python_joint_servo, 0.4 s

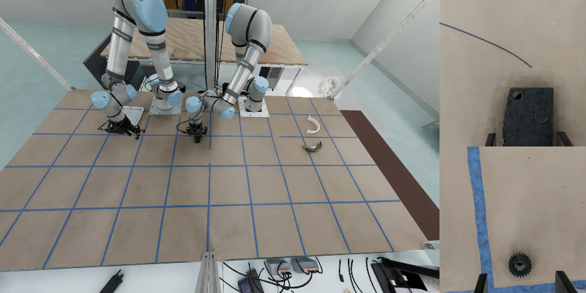R joints 46 -92 140 -138 -89 -40, 340 -518 46, -1 1 -100, -8 -100 0, 56. L joints -131 -115 -111 -44 90 -42, 331 -88 21, 0 0 -100, 1 -100 0, 51. Camera 866 9 805, -50 7 -86, 3 100 6
right.servo_j([0.799, -1.605, 2.442, -2.411, -1.560, -0.695])
right.gripper.move(0.056)
left.servo_j([-2.289, -2.001, -1.942, -0.767, 1.574, -0.731])
left.gripper.move(0.051)

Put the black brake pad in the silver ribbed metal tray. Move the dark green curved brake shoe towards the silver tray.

left.servo_j([-2.288, -1.963, -1.927, -0.822, 1.574, -0.730])
left.gripper.move(0.024)
